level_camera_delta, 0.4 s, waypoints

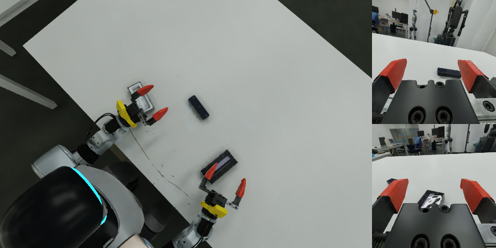R 120 717 -15, 47 -2 88, 88 11 -47, 87. L -92 723 214, 82 -12 55, 52 -21 -82, 87. Camera 811, 0 98 18, 100 0 0

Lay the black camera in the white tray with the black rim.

R490506532481479496465 L456470512500483500500
